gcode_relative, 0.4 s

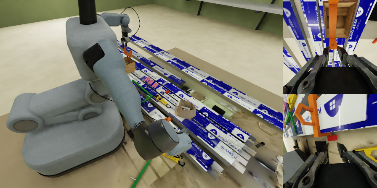R 279 -315 80, 1 59 -81, 15 -80 -58, 27. L 355 682 327, -4 15 -99, -97 -26 0, 26. Camera -43 -671 973, 29 64 -71, 91 -41 0

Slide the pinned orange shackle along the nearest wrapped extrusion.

T1 G91 G1 X9.8 Y43.0 Z66.7 A-21.3 B-6.0 C2.2 S28.3
T2 G91 G1 X0.0 Y0.0 Z0.0 A0.0 B0.0 C0.0 S8.6
